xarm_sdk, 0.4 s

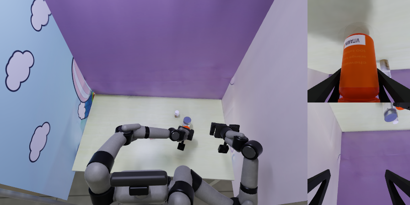R 305 -401 350, 74 -9 -67, 12 99 0, 89. L 398 -259 78, 53 -19 -82, 35 94 0, 53. Camera -112 -50 1212, 55 0 -83, -1 -100 -1
right.set_servo_cartesian([305.5, -400.5, 349.7, 179.9, 48.1, 172.9])
right.set_gripper_position(840)
left.set_servo_cartesian([398.1, -259.1, 78.3, 179.7, 34.6, 159.6])
left.set_gripper_position(497)

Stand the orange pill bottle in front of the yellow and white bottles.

right.set_gripper_position(849)
left.set_servo_cartesian([396.8, -266.6, 67.0, 180.5, 35.0, 159.4])
left.set_gripper_position(396)
